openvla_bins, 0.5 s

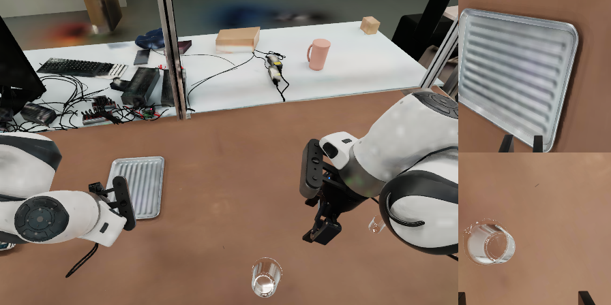R 172 151 644, -31 61 73, 23 -69 68, 88. L -322 150 787, -12 15 98, 26 96 -11, 18. Camera 810, 0 -68 -73

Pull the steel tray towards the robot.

104 176 120 132 103 110 255 135 162 165 142 145 167 54
